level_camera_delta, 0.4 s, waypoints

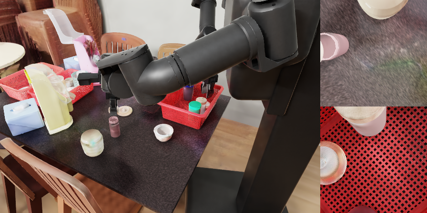R 239 623 1008, 0 100 0, -37 0 93, 40. L -194 558 781, -11 99 8, -11 -9 99, 44. Camera 700, 0 57 82, 100 0 0

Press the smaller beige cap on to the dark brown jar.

R500500500500500500499 L494507497494492491486
